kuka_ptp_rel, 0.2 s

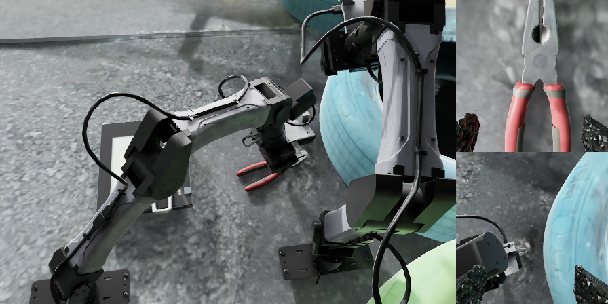R joints -12 76 100 -84 -7 -13, 272 -299 332, 51 1 -86, 3 -100 1, 65. L joints -61 142 127 -65 1 12, 250 -195 51, 6 -15 -99, -96 -28 -2, 75. Camera -230 -11 850, 54 -8 -84, -14 -99 0

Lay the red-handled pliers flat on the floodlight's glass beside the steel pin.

R: GRIP(65.5)
L: PTP_REL {A1 -0.06, A2 0.27, A3 -0.81, A4 1.19, A5 -0.04, A6 -0.05}
L: GRIP(76.3)
